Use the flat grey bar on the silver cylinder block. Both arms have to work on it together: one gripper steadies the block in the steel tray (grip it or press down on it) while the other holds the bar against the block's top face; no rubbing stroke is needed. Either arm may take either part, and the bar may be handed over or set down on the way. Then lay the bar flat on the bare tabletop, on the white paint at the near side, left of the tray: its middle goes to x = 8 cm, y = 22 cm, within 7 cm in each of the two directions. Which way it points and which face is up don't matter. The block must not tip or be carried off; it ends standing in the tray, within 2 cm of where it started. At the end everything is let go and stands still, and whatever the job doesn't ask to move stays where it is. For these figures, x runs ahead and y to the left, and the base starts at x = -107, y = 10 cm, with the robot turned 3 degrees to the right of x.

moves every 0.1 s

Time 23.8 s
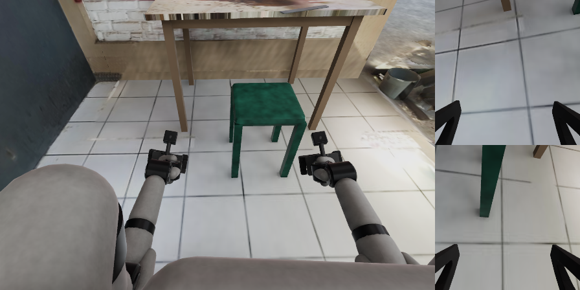C546 R588658381516566574597477499089e574605264 L451660386491566575598520494089e455606268

R499481503502500501500 L510484498504506504460 B500500498
R499463506503499502500 L520470494508512508460
R500455508504499502500 L524463492509515510475
R504456507504499502500 L520470488508515510495
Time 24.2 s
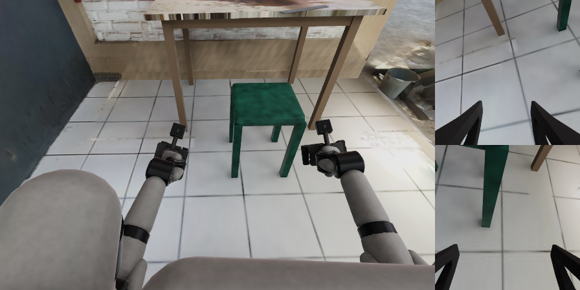C546 R587644383514562577598480499090e575605263 L459646385498556583594530483047e449606262

R501456507503499503500 L521470489508516510500
R500455508503499502500 L523466491509516510500e482496483
R500454509504499502500 L524465492509515510500e483494486
R500454508504499503500 L525467491509515510500
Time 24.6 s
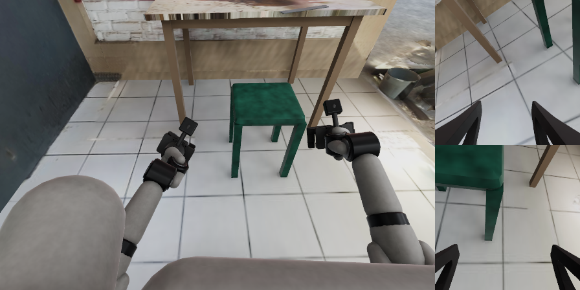C546 R587626386511557581599483499090e578603265 L468630382509544589584545469048e441604257

R501455508504499502500 L525467491509516510500
R500454508504499502500 L524466492509516510500
R500454508504499503500 L525465492509516510500
R500453509504499503500 L526465492509516510500
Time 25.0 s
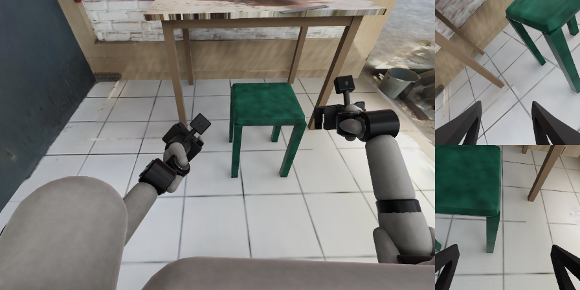C546 R587610389509553584599485499090e579601269 L477618378522535591572557460048e433599255

R499453509504498502500 L525463493510516510500
R498452509504498503500 L525463493510516510500
R499452509504499503500 L525464492509516510500
R498452509504499503500 L526464492509516510500e478474511
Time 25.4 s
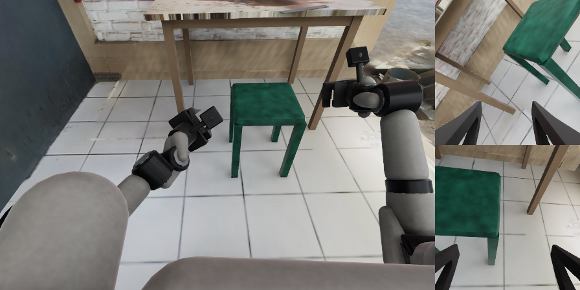C546 R587589393506548588599488500090e581595276 L489600375540525588553573456048e425591258

R496452509504498503500 L526463493510515510500e479472514
R498451508505499503500 L525462493510515511500
R498451508505499503500 L525461493510516511500
R497452508504498503500 L526463492510516510500
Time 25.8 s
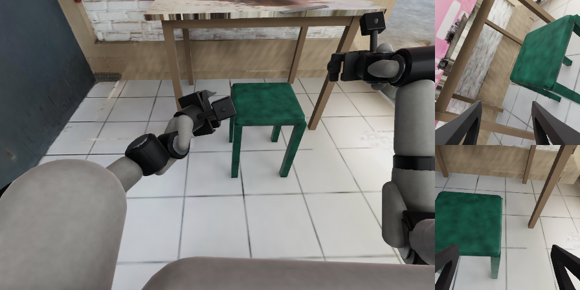C546 R587570396503542591600491500090e581589283 L499584372555518581533585458048e419581264

R497452509504498503500 L525464492510515510500
R498453509504499503500 L526464492510516510500e490472517
R498455508504499503500 L526462492510516510500e491470519
R498454508504498503500 L523463494510515511500
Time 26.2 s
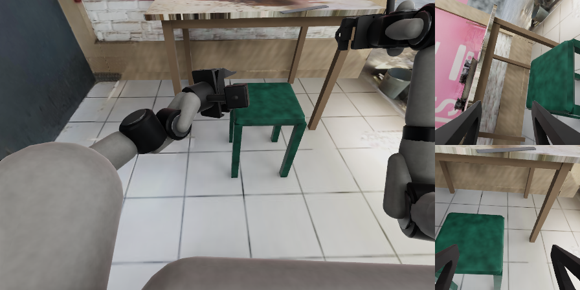C546 R586553399501536593600493501090e581582290 L509570368569514571516593466048e416573270

R498453508504498503500 L522466494509514511500
R498453509504499504500 L523467494509515510500
R497453508504498504500 L524464494510515510500
R496453508503498503500 L524464495510515510500e505476523
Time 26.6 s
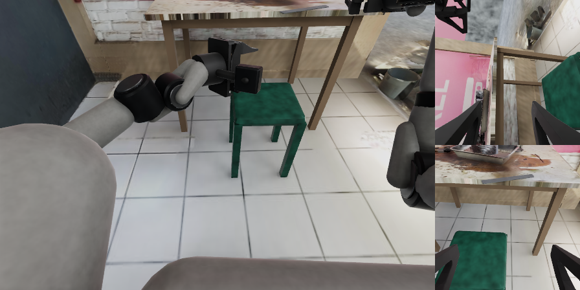C546 R586532403499529596600497503090e580570298 L520553365582516555495598479048e417564278

R497453508503498503500 L525463494510515509500e507474524
R497452508504498503500 L524461495510514509500
R498471504503499502500 L516477496506509505500
R498490501 L506493499501503502500
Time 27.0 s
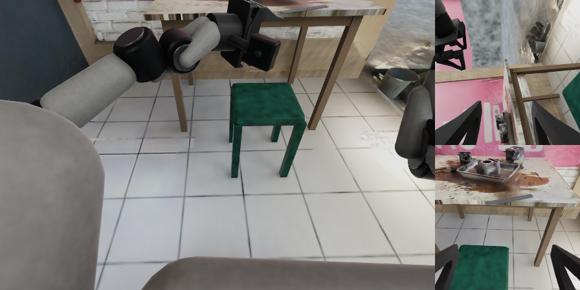C546 R586517405497525597600498504090e580559302 L527540362588517544484598494048e420556286

R499502501 L500506501
R500503501 L499506501
R500503501 L499505501
R500503501 L500504501
R500503501 L499504501
R500503501 L499505501
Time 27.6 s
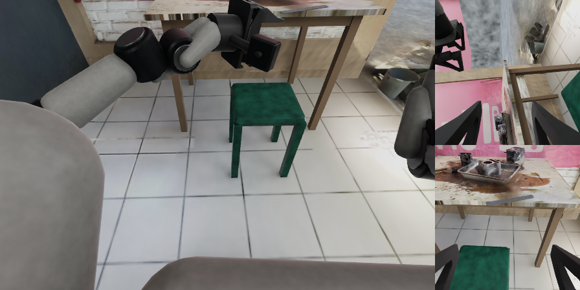C546 R585517405496525597600499504090e579559302 L527540362588518544483598493048e420556286

R501502500 L499505501
L499505501
L499504501
L499504501
L499505501
L499505501 B505499500
L499504501 B510499500
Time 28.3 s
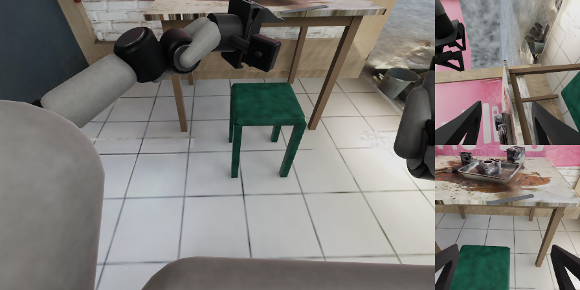C546 R585517405496525597600499504090e579559302 L527540362588518544483598493048e420556286

L499504501 B515498500
L499505501 B518498500
L499505501 B519497500
L499504501 B519497500
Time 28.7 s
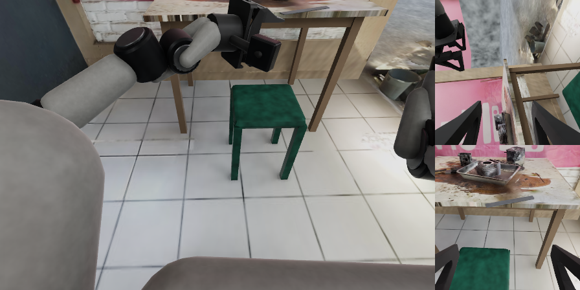C546 R591521403497525597600499504090e585563300 L533544360588518544483598493048e425560285

L499504501 B518497500
L499504501 B518497500
L499504501 B518497500
L499505501 B519497500
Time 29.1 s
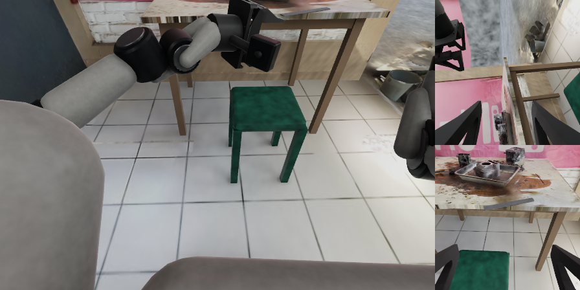C547 R588515404496525597600499504090e582557301 L530538361588518544483598493048e422554285

L499504501 B519497500
L500503501 B519497500
L500503501 B519497500
L500503501 B519497500
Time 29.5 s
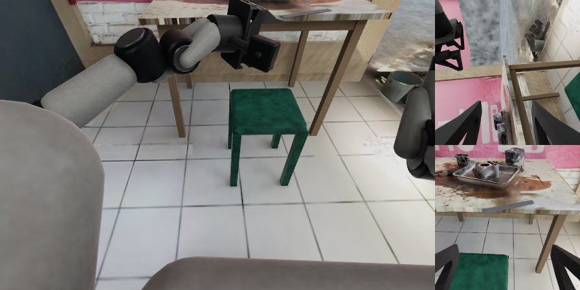C546 R589513405496525597600499504090e583555302 L531536362588518544483598493048e424552285

B519497500
B519497500
B518497500
B518497500
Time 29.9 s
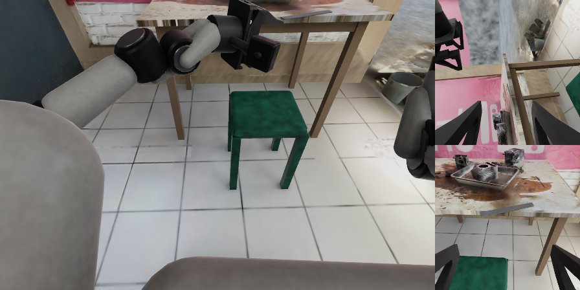C547 R585521402496525597600499504090e579563299 L527545360588519544483598492048e419560283

B518497500
B519497500
B519497500
B519497500
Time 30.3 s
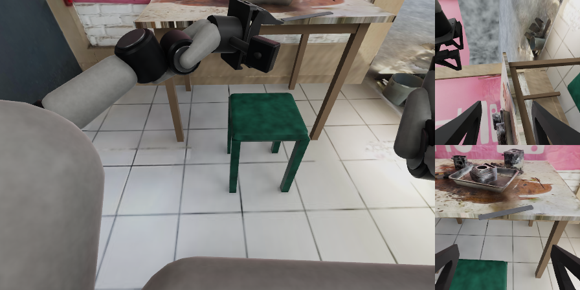C546 R586514404496525597600499504089e580557301 L528538362588519544483598492048e421554285

B519497500
B518497500
B518497500
B518497500
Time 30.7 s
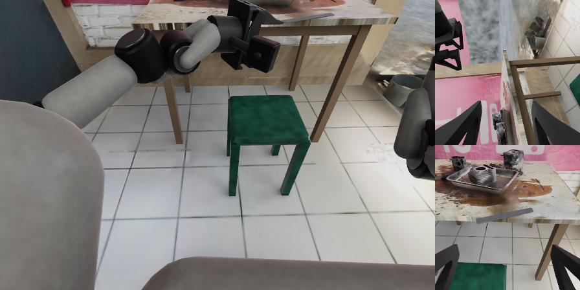C546 R590516407496525597600499504089e583558304 L531539365588519544483598492048e424555288

B519497500
B519497500
B519497500
B519497500
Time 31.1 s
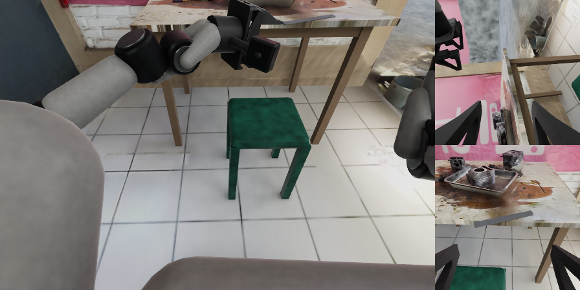C547 R588517403497525597600499503089e581560300 L529541361588519544483598492048e421557285

B519497500
B519497500
B519497500
B518497500
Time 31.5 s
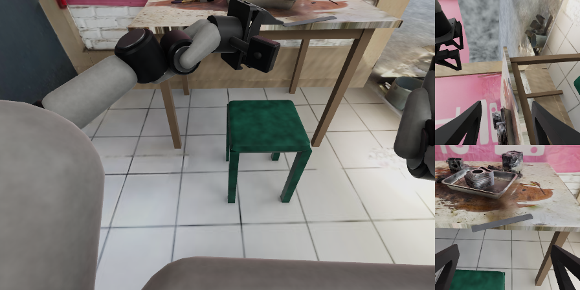C546 R582512406495525597600499505089e577554304 L525536364587519545483598492048e418551286

B518497500
B518497500
B519497500
B519497500
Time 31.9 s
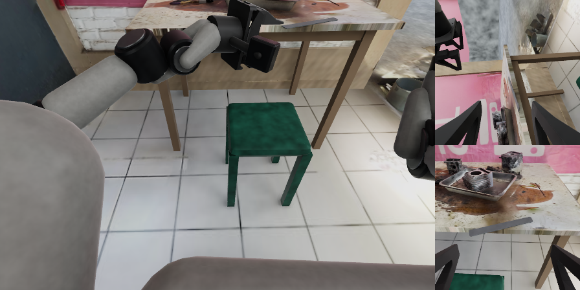C546 R587513409497525597600499504089e580555306 L528537367588519544483598492048e421552290

B519497500
B519497500
B519497500
B519497500
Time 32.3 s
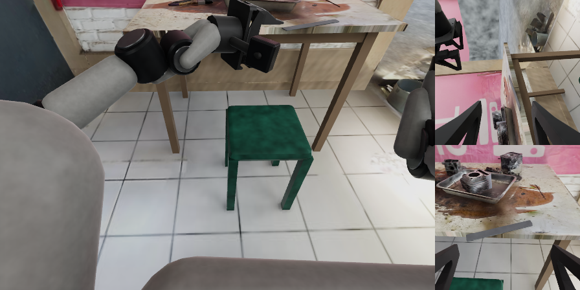C546 R591517403496525597600499504089e585559301 L533541361588519544483598492048e425556284

B519497500
B518497500
B518497500
B518497500
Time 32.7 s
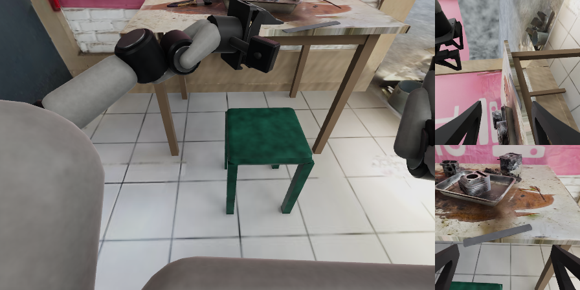C547 R587515400496525597600499504089e581557298 L529539358588519544483598492048e421554282

B519497500
B519497500
B519497500
B519497500
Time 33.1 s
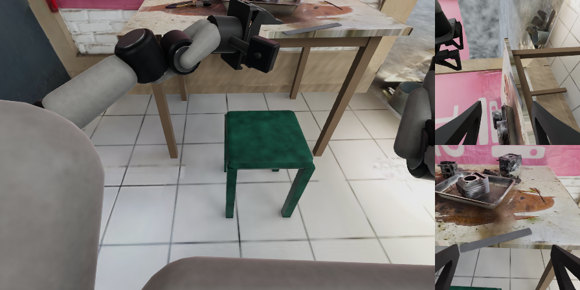C546 R586516404496525597600499504089e580558301 L528540362588519544483598492048e420555285

B519497500
B518497500
B518497500
B518497500
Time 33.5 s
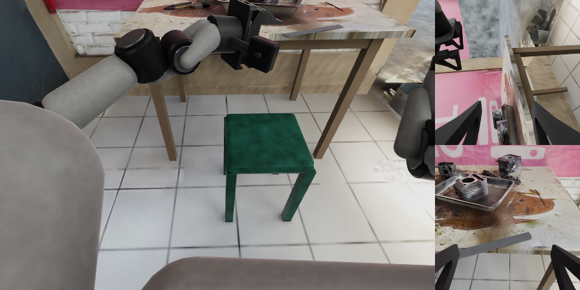C547 R587515403496525597600499504089e581557300 L529539361588519544483598492048e421554285

B519497500
B519497500
B519497500
B519497500
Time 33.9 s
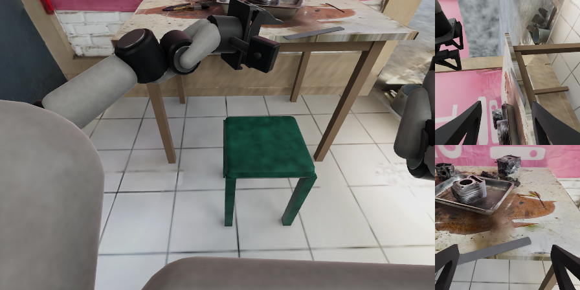C547 R587513408495525597600499505089e582556306 L529537366587519545483598492048e422553288

B519497500
B519497500
B519497500
B518497500
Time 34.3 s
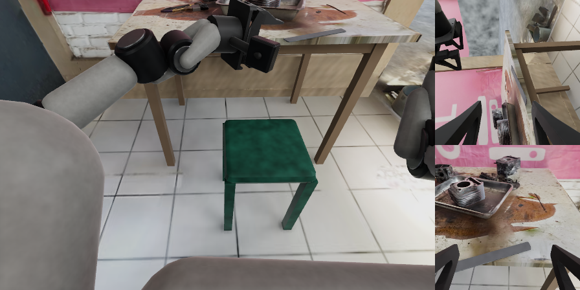C546 R583519404496525597600499504089e577561302 L525543362588519544483598492048e418558285

B518497500
B518497500
B519497500
B519497500
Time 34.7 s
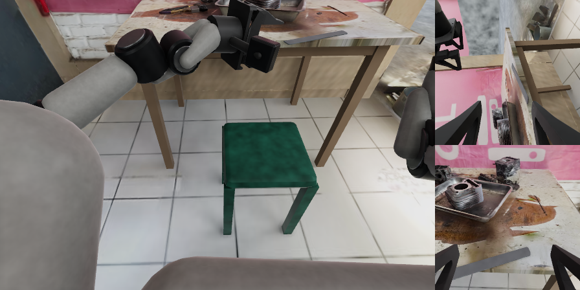C546 R591515409495525597600499505089e586558306 L533539366587519545483598492048e426555288

B519497500
B519497500
B519497500
B519497500
